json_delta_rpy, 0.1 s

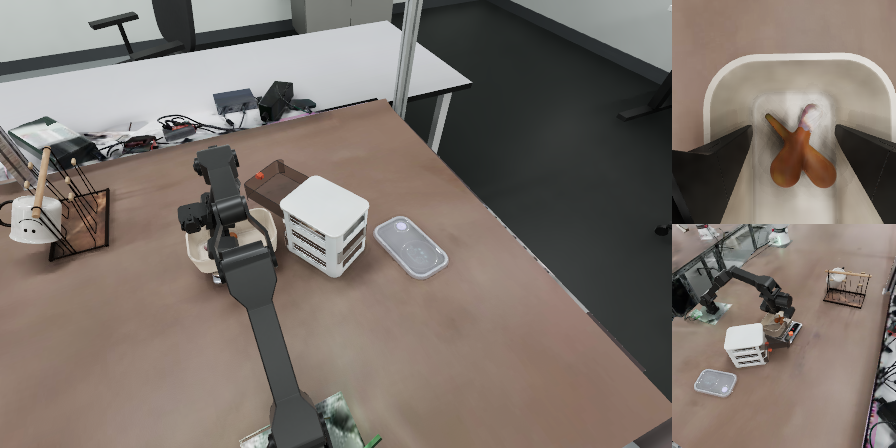R 480 52 66, 2 34 -94, 100 -6 0, 77. Camera -120 -1 736, 62 -26 -74, -39 -92 0

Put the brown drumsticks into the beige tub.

{"arm": {"position": {"x": -1.2, "y": 1.7, "z": 0.1}, "rotation": {"roll": 0.0, "pitch": 0.1, "yaw": -0.7}, "grip": 0.91}}
